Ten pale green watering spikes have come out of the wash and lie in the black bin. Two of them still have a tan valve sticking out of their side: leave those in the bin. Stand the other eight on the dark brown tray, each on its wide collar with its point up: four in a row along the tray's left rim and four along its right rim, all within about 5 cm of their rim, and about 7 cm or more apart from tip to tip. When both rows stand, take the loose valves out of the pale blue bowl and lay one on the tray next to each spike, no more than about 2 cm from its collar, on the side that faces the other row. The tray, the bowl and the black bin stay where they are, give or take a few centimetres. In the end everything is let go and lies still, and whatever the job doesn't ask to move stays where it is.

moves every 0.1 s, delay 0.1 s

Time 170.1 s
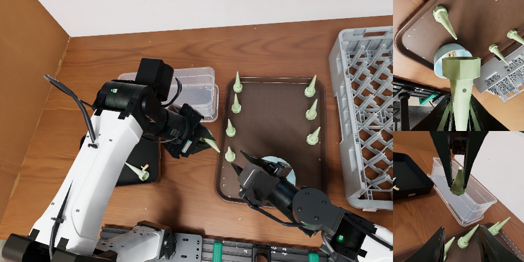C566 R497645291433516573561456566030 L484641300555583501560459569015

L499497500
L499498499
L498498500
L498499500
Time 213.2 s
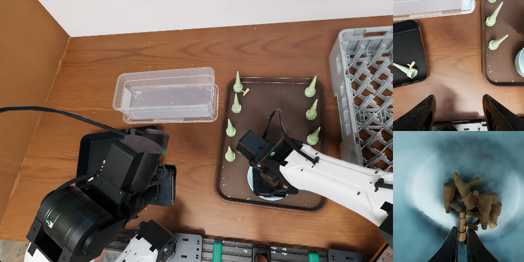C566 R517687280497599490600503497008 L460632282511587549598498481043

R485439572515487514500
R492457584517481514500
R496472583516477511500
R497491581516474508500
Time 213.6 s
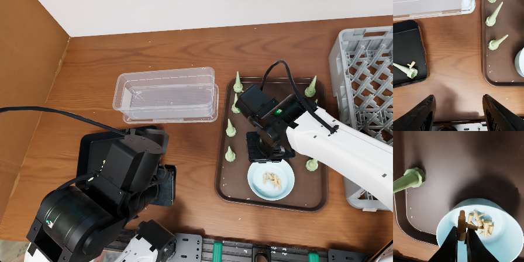C566 R514673305486599505599514510008 L460632282511587549598498481043

R494500583519473508500
R493512579519474506500
R493520574519475504500
R490525554513482503500
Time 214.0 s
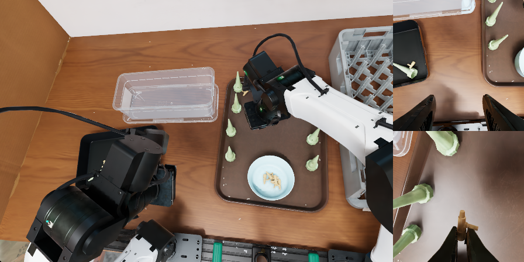C566 R511681331477595520593515534008 L460632282511587549598498481043

R489527535507488502500
R491511519504493503500
R493496514504496503500
R494485512504497504500
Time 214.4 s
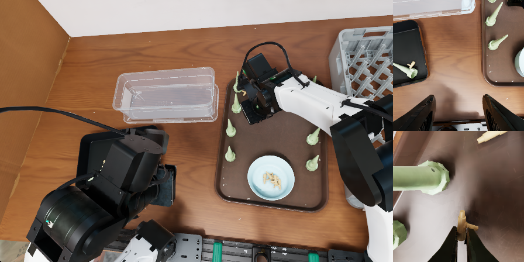C566 R510692337477595520590513543008 L460632282511587549598498481043

R495484512504498504500
R495484512504499504500
R495484512503499504500
R496487509503499504500
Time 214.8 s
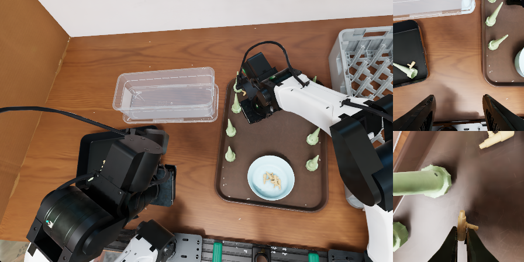C566 R509690339475594522589513544008 L460632282511587549598498481043

R499492505501499503500
R501496501
R501496501
R500497501
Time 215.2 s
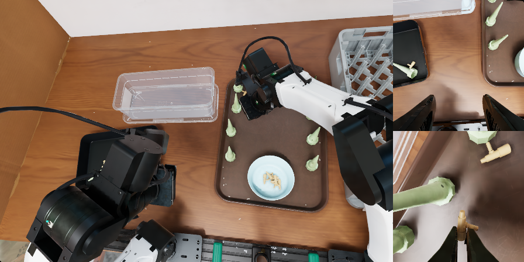C566 R509688340473594522588515545008 L460632282511587549598498481043

R500497501
R501498500
hold
hold
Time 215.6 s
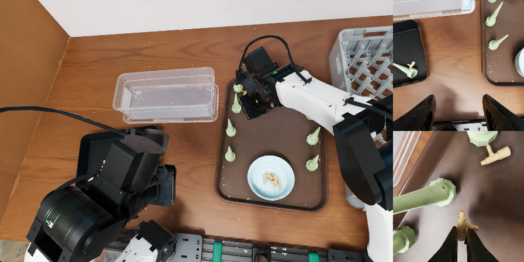C566 R508688340473594522588515545008 L460632282511587549598498481043

hold
R498507502501501499500
R496516505
R495519505
R497523502
R499521501
R499515501
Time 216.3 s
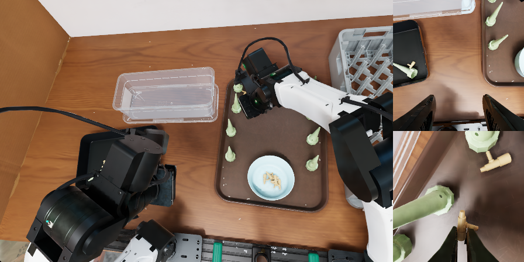C566 R508690342472593524588515545008 L460632282511587549598498481043

R499512501
R499511501
R499510501500501499511
R499510501500501499511
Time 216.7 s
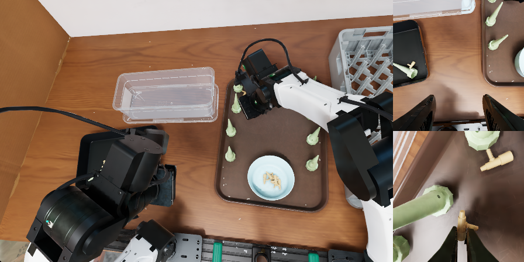C566 R508691342472593524588515545011 L460632282511587549598498481043

R500509499499501498507
R500507498
R500504499
hold
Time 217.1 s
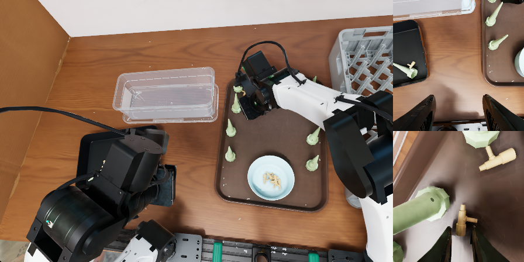C566 R508693342473593523588514545018 L460632282511587549598498481043

R504489497
R510477494501501500500
R515458486500502500500
R518440479500502501500
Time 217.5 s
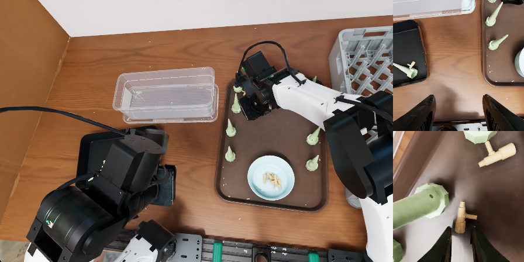C566 R509692340475595521589514544018 L460632282511587549598498481043

R512437467495514501500
R507446457489526501500
R504461446485536499500
R498469440484541497500
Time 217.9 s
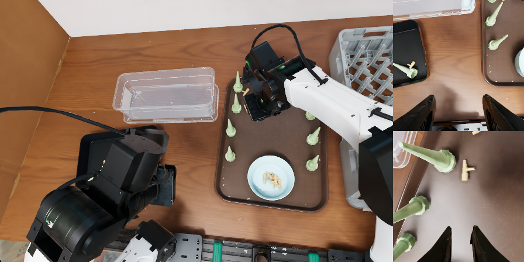C566 R512675327480597514595516526018 L460632282511587549598498481043

R498474437486545495500
R500478437489548493500
R503486435492550491500
R504492433495552489500
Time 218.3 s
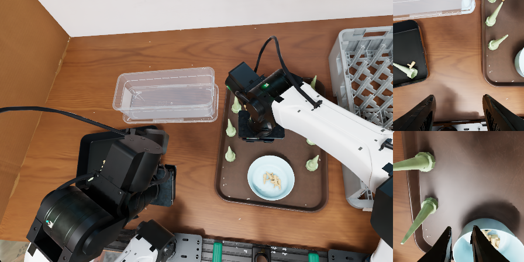C566 R509669305493600504598507484018 L460632282511587549598498481043

R506500436499552488500
R508506441502551487500
R514517465503540490500
R519524487503528494500
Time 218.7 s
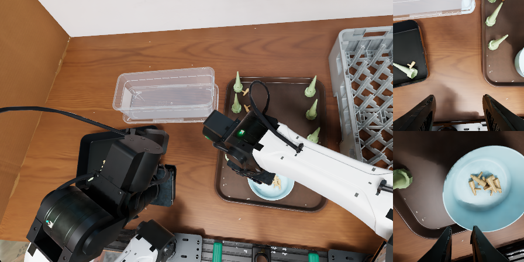C566 R509673284509600500583492445018 L460632282511587549598498481043

R518517500502517497500
R515506501501509497500
R511501501501505498500
R509500500501503498500
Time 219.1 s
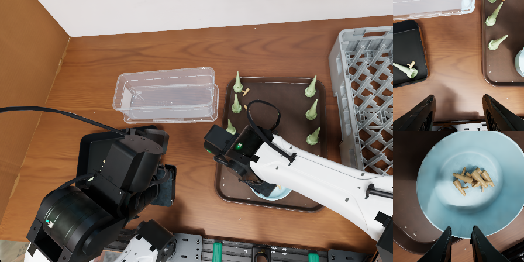C566 R511677284511599500575492435018 L460632282511587549598498481043

R510500500501502498500
R509500500
R508500500
R505498501
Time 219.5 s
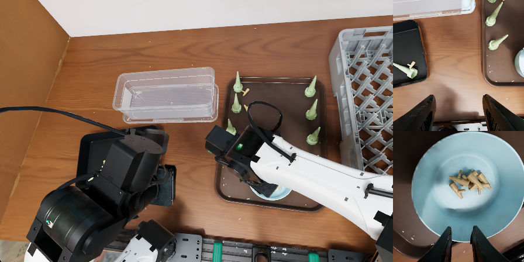C566 R513678283513599500574490434018 L460632282511587549598498481043

R503497501
R501496501
R500497500
hold
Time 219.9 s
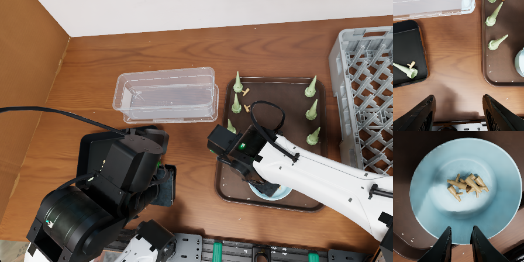C566 R513677284513599501574492433018 L460632282511587549598498481043

hold
hold
R501506499503496503500
R502511498506493505500
R504517497510487507500
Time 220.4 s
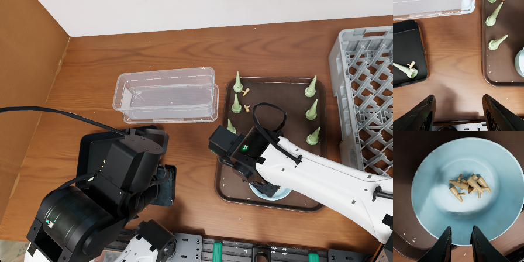C566 R513679284509600505575497434018 L460632282511587549598498481043

R504521496512482508500
R506525497508485504500
R505527497503489499500
R502519499500493498500
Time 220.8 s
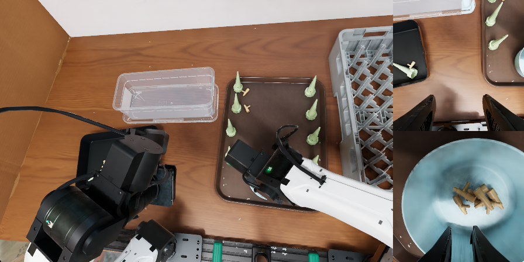C566 R515686285498598517581512443018 L460632282511587549598498481043

R501512499499495497500
R500509498499496497500
R500509498499496497500
R500509498498497497500
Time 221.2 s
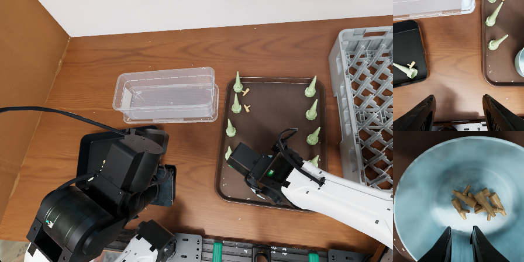C566 R515687285497598518582512444018 L460632282511587549598498481043

R501508498498497497500
R500512499499498498500
R499515502
R500516501
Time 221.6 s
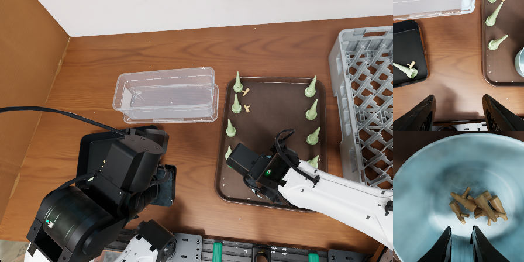C566 R514690285498598518583511446018 L460632282511587549598498481043

R502515500
R501508500
R501504500
R500502499
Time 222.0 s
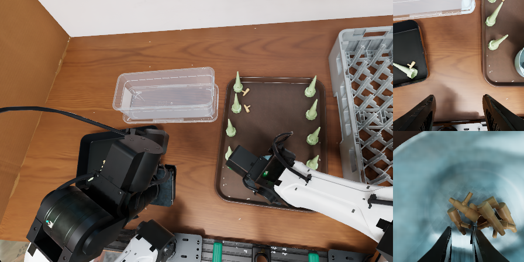C566 R514693285499599517584510446018 L460632282511587549598498481043

R500502499
R500502500499500500482
R501502500499500500482
R500502499500499500495
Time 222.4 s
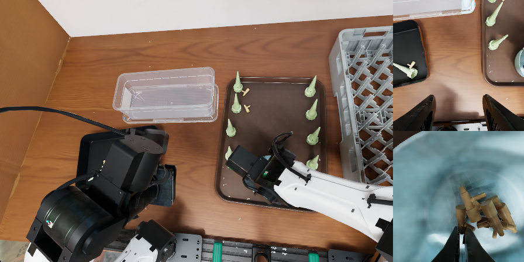C566 R514693285499599517584510446004 L460632282511587549598498481043

hold
hold
hold
hold
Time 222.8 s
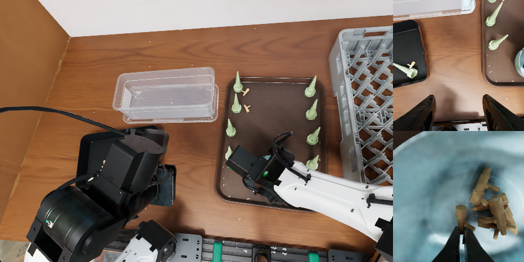C566 R514694285499599517584510447004 L460632282511587549598498481043

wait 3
R496491501501500501496
R491480502502499503496
R490462504501500502496
R487444507501500502496
R480435529496506510496
R480437546489513515496
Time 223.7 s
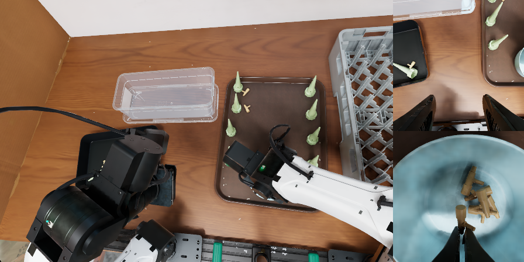C566 R514683286503599512584504446004 L460632282511587549598498481043

R484452561481519521496
R485470565475520525496
R483489564474521530496
R479498563475521534496
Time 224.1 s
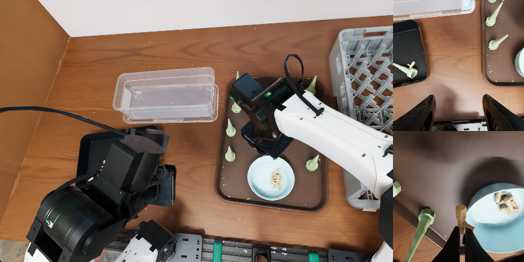C566 R514673309486599492565503424004 L460632282511587549598498481043

R475509554478521535496
R472516548480521535496
R468517526486514526496
R465516511492508517496
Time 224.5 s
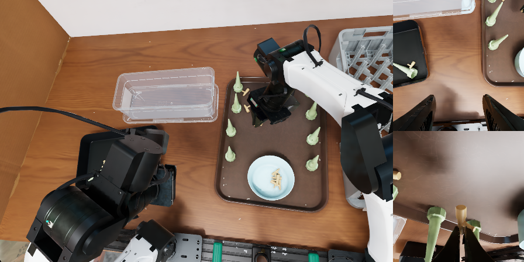C566 R510684325456588480546502411004 L460632282511587549598498481043

R473502502496504510496
R480494498497503507496
R487492497497502505496
R491493498497502504496
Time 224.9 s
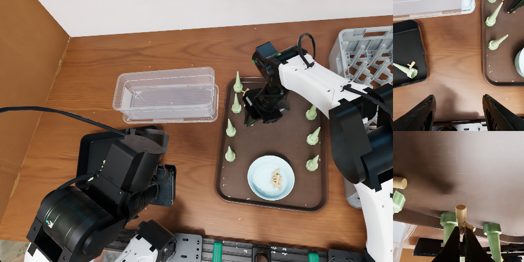C566 R505686326451585480544504410004 L460632282511587549598498481043

R492494498497502504496
R492494498498502504496
R493495498498501503496
R495496499
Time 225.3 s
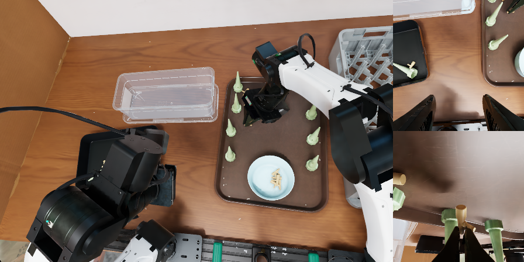C566 R504685326449583479542503409004 L460632282511587549598498481043

R497497500
R498497501
R499498502
R499498502
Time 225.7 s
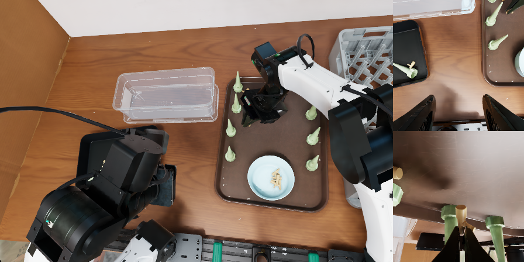C566 R503685325447582478542503409004 L460632282511587549598498481043

R499498502
hold
hold
hold
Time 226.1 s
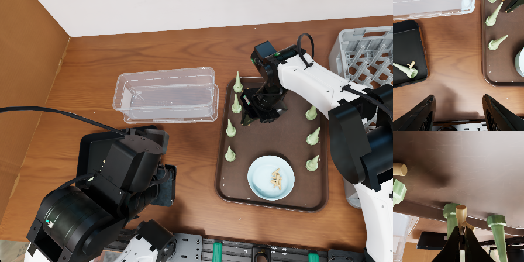C566 R503684326447582479542504409004 L460632282511587549598498481043

hold
R497507498
R493513495
R492516493
R495519490
R498519491497501498496
R500517492497501498496
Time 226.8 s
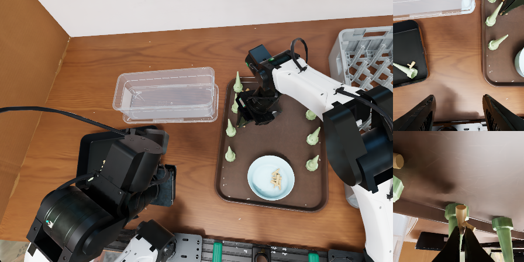C566 R499687326447582480543506410004 L460632282511587549598498481043

R501514493497501499496
R503511494
R503510495
R503509495
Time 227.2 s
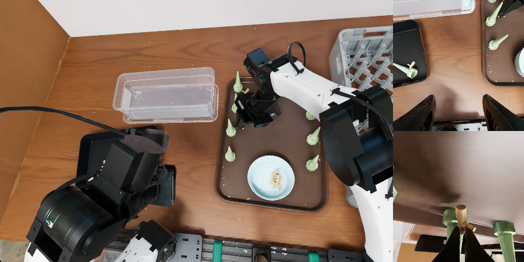C566 R499688325447582480543506410004 L460632282511587549598498481043

R503509495498500499515
R503508495498500499515
R503506496498500499511
R502504497
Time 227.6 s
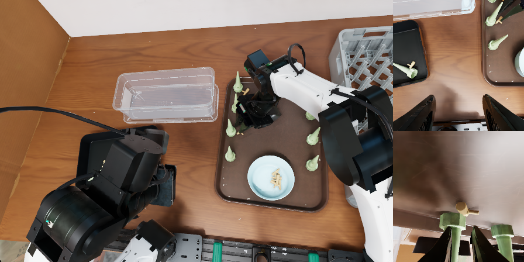C566 R499690324447582479543504410018 L460632282511587549598498481043

R502502499
hold
R504489507502501501500
R508477514504502502500
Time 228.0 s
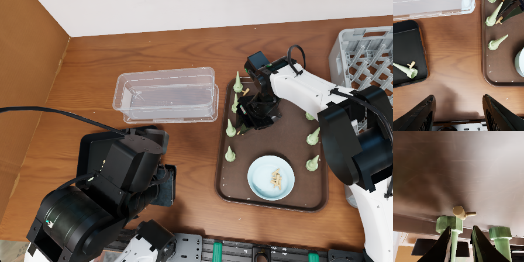C566 R499690324447582478543503410018 L460632282511587549598498481043

R516461518504501501500
R523445524503500501500
R522443516511489499500
R518453504518477498500
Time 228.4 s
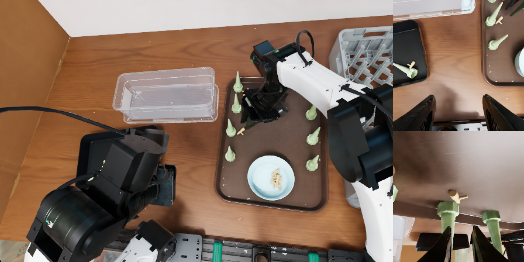C566 R506679327448582476542499409018 L460632282511587549598498481043

R514468485523466494507
R509467479529458493507
R507466472531453492500
R509470467530451490500
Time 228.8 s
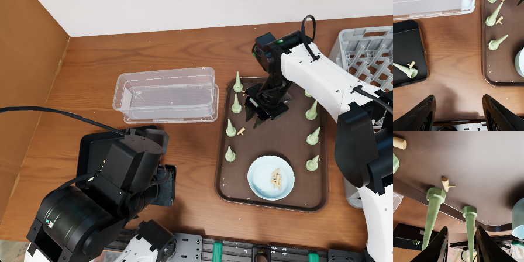C566 R508674319462589475571511430024 L460632282511587549598498481043

R512479467527451489500
R514483469526451488500
R514486471525451488500
R513487472525450488500
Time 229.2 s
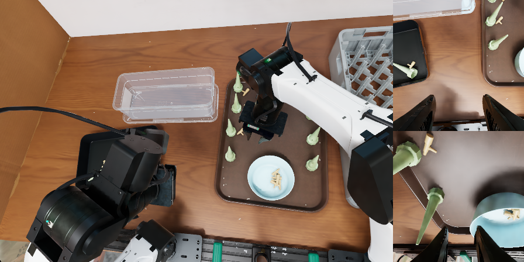C566 R510671305482596480596512474024 L460632282511587549598498481043

R513488472524450488500
R513490472523450488500
R513493476522451487500
R514495479521451486500
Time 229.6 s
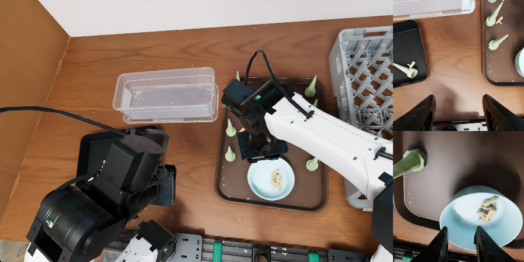C566 R511672293499600493597502525024 L460632282511587549598498481043

R516506491515466489500
R517515503510481492500
R514510508507492495500
R511501507506496496500
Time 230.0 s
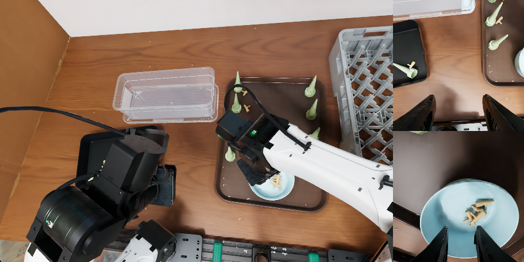C566 R514678289508600502586492550024 L460632282511587549598498481043

R507495508505498498500
R505493508505498499500
R504493508504498499500
R504493507504499499500
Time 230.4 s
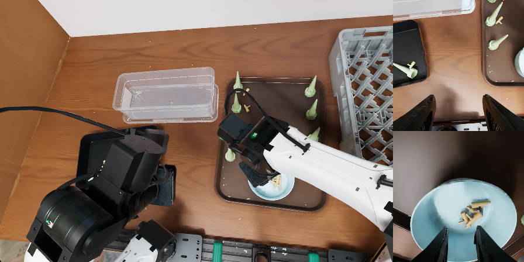C566 R515679289509600504585490551024 L460632282511587549598498481043

R503493507504499500500
R502493505503500500500
R501493503
R499495502
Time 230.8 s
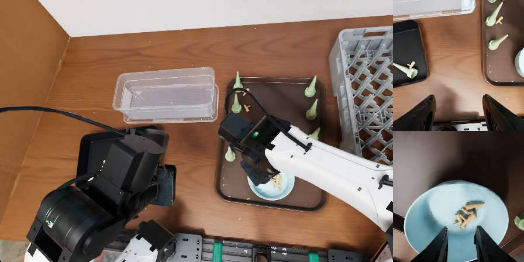C566 R516678290510599506585488552024 L460632282511587549598498481043

R499497501
R499498501
R499498501
R499498501
R498498501
R498498501
R498498501
R498498501
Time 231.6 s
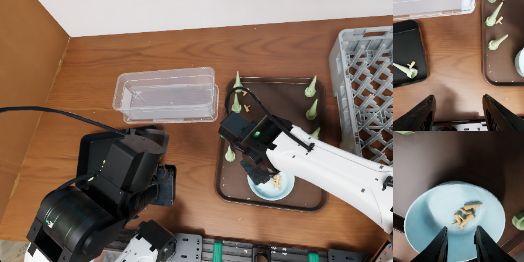C566 R516677291510599507585488552024 L460632282511587549598498481043

hold
hold
hold
hold
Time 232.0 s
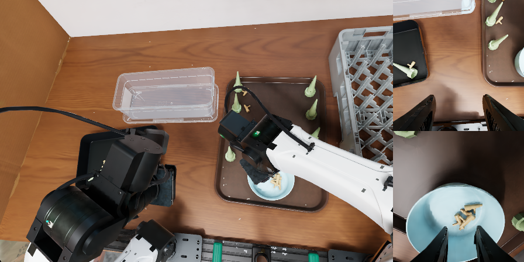C566 R516677291510599507585488552024 L460632282511587549598498481043

R502501498499507502494
R504501497499514503494
R509502495498528505500
R513505491495540506500
R516509487493548506500
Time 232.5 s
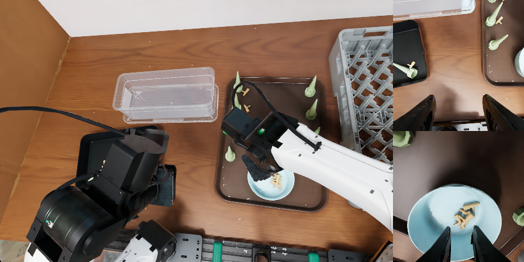C566 R518675292507600507594491533019 L460632282511587549598498481043

R515511486492553507500
R513514485492550506500
R511516486492547506500
R507528488494532504500
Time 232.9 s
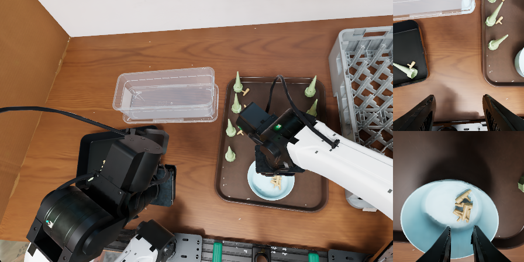C566 R522677290502600501599498486019 L460632282511587549598498481043

R504538489495520502500
R504532488495510500500
R506523488493506498500
R505517489494504498500
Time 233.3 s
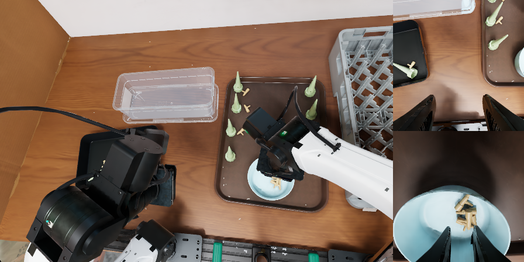C566 R522682290498600501596502471019 L460632282511587549598498481043

R504516490494502498500
R504516491494502498500
R505516491494502497500
R504513492496501498500
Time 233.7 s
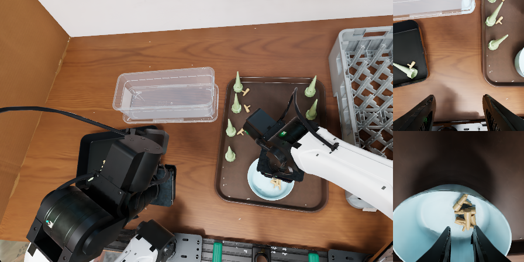C566 R523685288500600498595500470019 L460632282511587549598498481043

R502507495
R501509498
R500513499
R501515498
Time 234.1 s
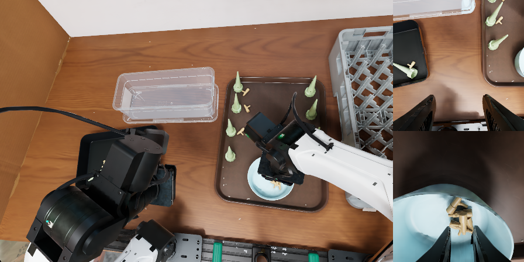C566 R523688288499600497595500469019 L460632282511587549598498481043

R501514498
R500508499
R500503499
hold
